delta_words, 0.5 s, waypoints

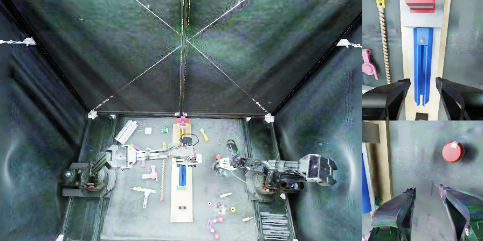R 238 1145 292, -55 81 21, 84 54 8, 32. L 40 1091 275, -9 100 2, 100 9 2, 40. Camera 1216, 2 89 45, 100 -2 0

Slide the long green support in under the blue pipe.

R right 59 down 7 near 2 tipnear 2 cw 27 tipright 23 close 1 L right 0 open 1
